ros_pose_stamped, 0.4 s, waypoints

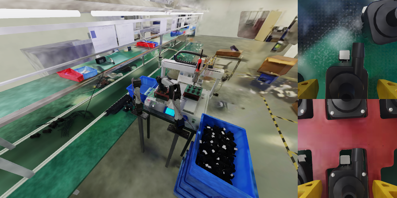R 351 105 298, 45 -2 -89, -2 -100 2, 50. L 184 413 72, 25 31 -92, 79 -61 1, 58. Camera -639 -262 1052, 66 38 -64, 50 -87 0
right_pose: {position: {x: 0.3513, y: 0.1052, z: 0.2981}, orientation: {x: 0.973, y: -0.006, z: 0.232, w: 0.009}}
right_gripper: {position: 0.0504}
left_pose: {position: {x: 0.1845, y: 0.4125, z: 0.0725}, orientation: {x: -0.880, y: -0.431, z: -0.182, w: 0.084}}
left_gripper: {position: 0.0584}

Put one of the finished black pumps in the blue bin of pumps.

right_pose: {position: {x: 0.3476, y: 0.1029, z: 0.2908}, orientation: {x: 0.973, y: -0.001, z: 0.232, w: 0.008}}
right_gripper: {position: 0.0492}
left_pose: {position: {x: 0.1831, y: 0.4124, z: 0.0636}, orientation: {x: -0.880, y: -0.432, z: -0.178, w: 0.086}}
left_gripper: {position: 0.0580}
